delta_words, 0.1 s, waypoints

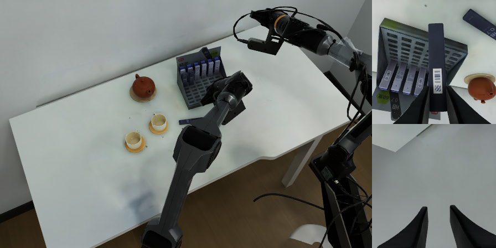R 271 786 921, -11 49 86, -96 -27 4, 26. L 96 984 766, -27 80 53, -78 14 -61, 17. Camera 1123, 0 84 54, 100 0 0

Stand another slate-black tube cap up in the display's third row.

R down 1 tipaway 0 close 1 L right 2 up 11 away 32 tipaway 9 cw 7 tipleft 13 close 14
